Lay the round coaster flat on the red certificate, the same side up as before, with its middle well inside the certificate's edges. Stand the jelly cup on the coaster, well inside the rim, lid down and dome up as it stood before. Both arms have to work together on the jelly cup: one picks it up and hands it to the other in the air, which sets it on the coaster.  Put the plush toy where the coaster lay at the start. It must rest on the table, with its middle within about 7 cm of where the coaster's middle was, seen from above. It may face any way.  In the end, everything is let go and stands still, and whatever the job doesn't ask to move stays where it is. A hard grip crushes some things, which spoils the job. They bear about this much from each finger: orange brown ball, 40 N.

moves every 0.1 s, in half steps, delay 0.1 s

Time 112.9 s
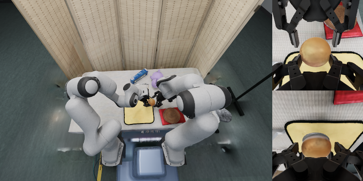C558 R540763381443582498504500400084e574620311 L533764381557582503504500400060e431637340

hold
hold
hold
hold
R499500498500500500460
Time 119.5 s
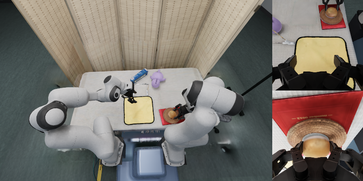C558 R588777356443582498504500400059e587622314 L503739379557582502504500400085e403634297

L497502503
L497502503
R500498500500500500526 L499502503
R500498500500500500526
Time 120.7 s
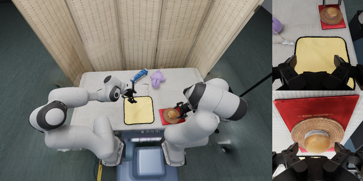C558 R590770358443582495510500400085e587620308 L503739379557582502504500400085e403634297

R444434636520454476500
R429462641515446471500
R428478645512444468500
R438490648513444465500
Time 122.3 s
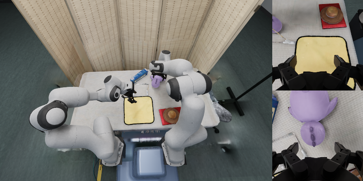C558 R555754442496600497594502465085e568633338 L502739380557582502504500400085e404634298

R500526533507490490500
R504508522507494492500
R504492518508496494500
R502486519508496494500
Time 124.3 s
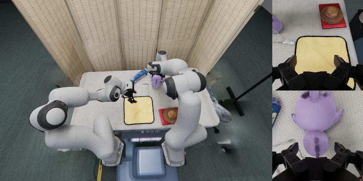C558 R555757446500600500595500469085e566637343 L502739380557582502504500400085e404634298

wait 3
R500514504
R500526509500502500500
R501550513
R501568517
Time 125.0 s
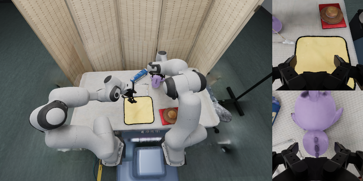C558 R555758446500600500595500469085e566637343 L502739380557582502504500400085e404634298

R499574518498504501500
R499574518
R498566519
R496554520
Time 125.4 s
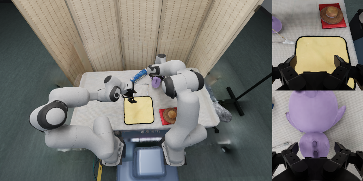C558 R555766445501600500595499468085e565640346 L502739380557582502504500400085e404634298

R494544520
R494536520
R494532520
R494532520
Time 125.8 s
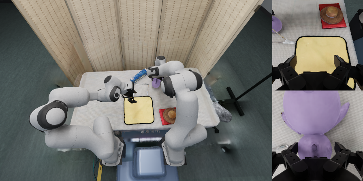C558 R556771445502600500595498468085e564642348 L502739380557582502504500400085e404634298

R494534520
R494536520
R494532520
R495528522
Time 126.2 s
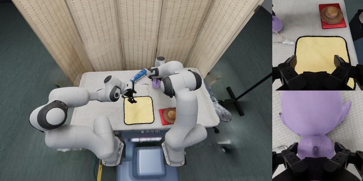C558 R556773445502600500595498468085e564643349 L502739380557582502504500400085e404634298

R495522522
R495518522
R495516522
R495516522
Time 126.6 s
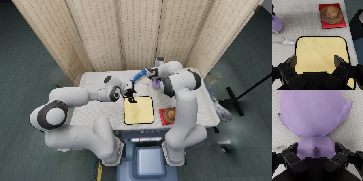C558 R556774445502600500595498468085e564644350 L502739380557582502504500400085e404634298

R496516520
R495514513
R496508506
hold
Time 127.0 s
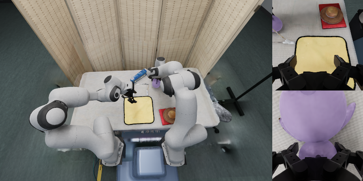C558 R555776448500600500594499466085e565646352 L502739380557582502504500400085e404634298

R497496497
R497492495
R499492494
R501494493
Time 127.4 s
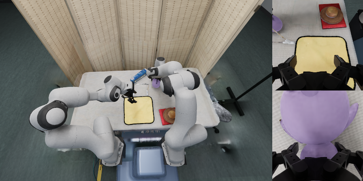C558 R555777449500600500594500466085e565647352 L502739380557582502504500400085e404634298

R501494493
R501494493
R501494493
R501494493
R502494495
R502496495
R502498495
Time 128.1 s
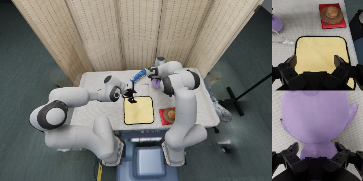C558 R555776449500600499594500467085e565647352 L502739380557582502504500400085e404634298

R502500495
R502502495
R503502497
hold
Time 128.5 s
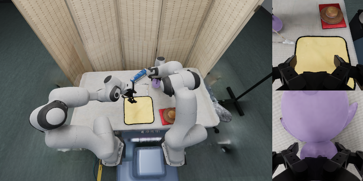C558 R555776448500600499594500467085e565646352 L502739380557582502504500400085e404634298

hold
hold
hold
R501500502502500499460
R499500503502500499460
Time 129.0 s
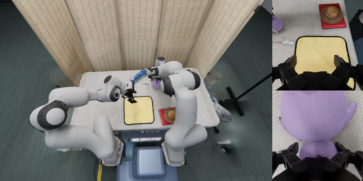C558 R555776448500600499594500467082e565646352 L502739380557582502504500400085e404634298

R499500503502498499460
R498502501502498499460
R498508501500500500460
R498506501502500499460
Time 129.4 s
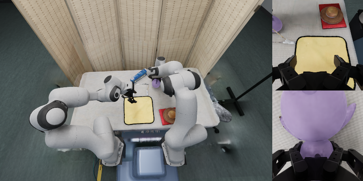C558 R555775448500600499594500467063e565646351 L502739380557582502504500400085e404634297

R498506501500500500460
R498506501
R498504501
R498504501
R498504501
R498504501
R498504501
R498504501
R498504501
R498504501
R498504501
R498484501
R500462500
R503446454
R506430409
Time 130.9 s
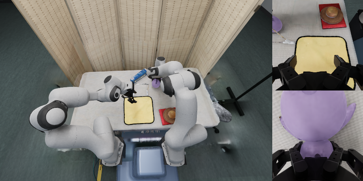C558 R555775448500600500595500467063e565644349 L502739380557582502504500400085e404634297

R513434355500498500490
R518438320
R522450300
R525458292
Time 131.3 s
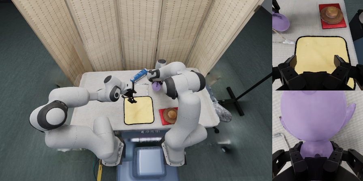C558 R555771432499600498595500468063e566636341 L502739380557582502504500400085e404634297

R525472315
R522484338
R515500394
R509514439
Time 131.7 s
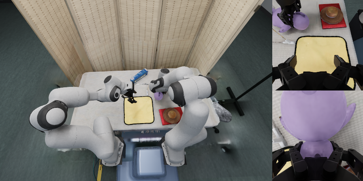C558 R557771406499600498595500469063e569627327 L502739380557582502504500400085e404634297

R504514476
R501510497
R500502509
R499498512
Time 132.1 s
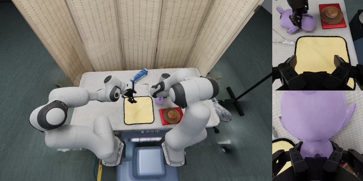C558 R559775399499600499595500469063e570625325 L502739380557582502504500400085e404634297

R499496512
R499494512
R498494510
R498494510
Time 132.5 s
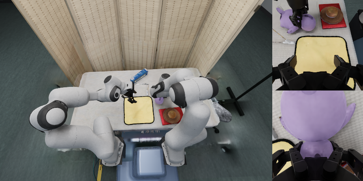C558 R558775399499600499595500469063e569626326 L502739380557582502504500400085e404634297

R500494509
R502496508
R505496506
R505498502
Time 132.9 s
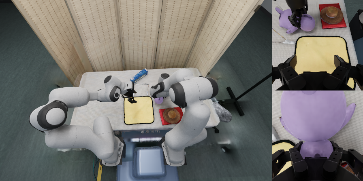C558 R558774400500600500595500468063e569626326 L502739380557582502504500400085e404634297

R504500500
hold
hold
hold
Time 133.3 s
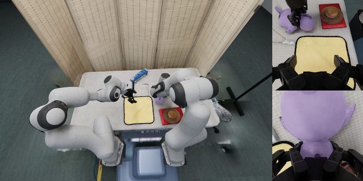C558 R558774401500600500595500468063e570626326 L502739380557582502504500400085e404634297

R499500498499498498522
R499500498499498498522
R499500498500498500522
R499500498498500501515
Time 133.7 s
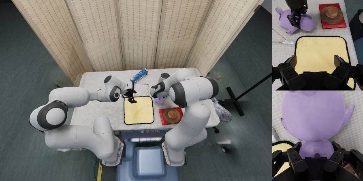C558 R558774401500600500595500469077e570626326 L502739380557582502504500400085e404634297

R499484498
R499468498
R499426498
R501388497
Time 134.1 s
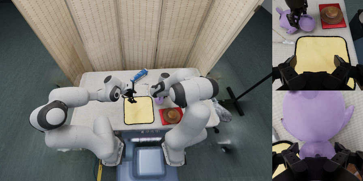C558 R558773401500600499595499469085e570625323 L502739380557582502504500400085e404634297

R502356495
R503338492
R505362487
R507392486
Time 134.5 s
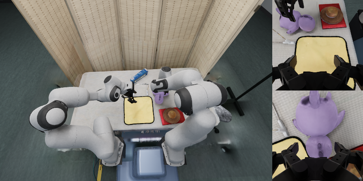C558 R557756402500600499595499469085e573621313 L502739380557582502504500400085e404634297

R506438484
R507474486
R505494487
R506502489
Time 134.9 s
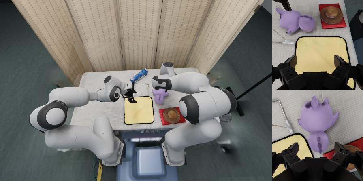C558 R558745402500600500595500469085e576619304 L502739380557582502504500400085e404634297

R506502489
R506502489
R504500489
R502500490
R501498493
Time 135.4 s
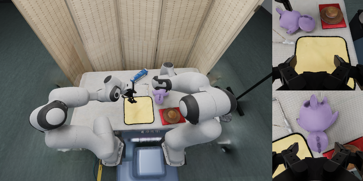C558 R558746401500600499595500469085e576619304 L502739380557582502504500400085e404634297

R500496496
R499494498
R497494499
R497494499
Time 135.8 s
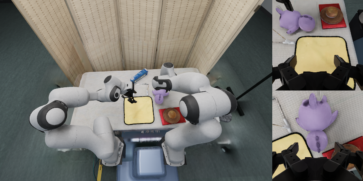C558 R559746401500600499595500469085e576619304 L502739380557582502504500400085e404634297

hold
hold
hold
hold
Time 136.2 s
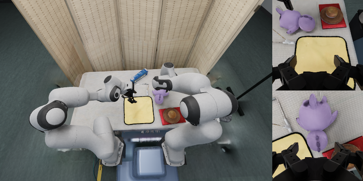C558 R559745400500600500595500469085e576618303 L502739380557582502504500400085e404634297

hold
hold
hold
hold
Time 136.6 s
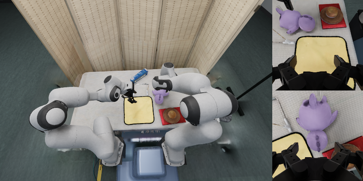C558 R558745400500600500595500469085e576618303 L502739380557582502504500400085e404634297

hold
hold
hold
hold
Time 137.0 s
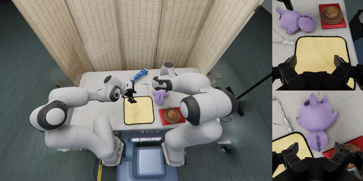C558 R558745400500600500595500469085e576618303 L502739380557582502504500400085e404634297

hold
hold
hold
hold
